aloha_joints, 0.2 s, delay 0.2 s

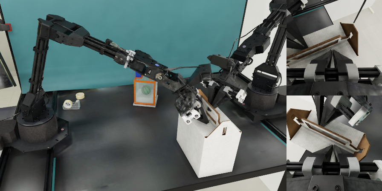R joints 26 -15 43 0 17 0, -176 -117 177, -32 63 -71, 89 45 -1, 0. L joints -25 20 1 1 24 -2, -238 -70 176, -28 -65 -71, -92 39 1, 0. Camera -811 277 627, 84 -21 -49, -24 -97 0
[-0.428, 0.356, 0.018, 0.021, 0.412, -0.034, 0.00, 0.459, -0.255, 0.752, -0.001, 0.292, 0.006, 0.00]

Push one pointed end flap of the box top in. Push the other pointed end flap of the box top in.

[-0.424, 0.355, 0.012, 0.020, 0.413, -0.029, 0.00, 0.459, -0.259, 0.751, -0.002, 0.293, 0.001, 0.00]
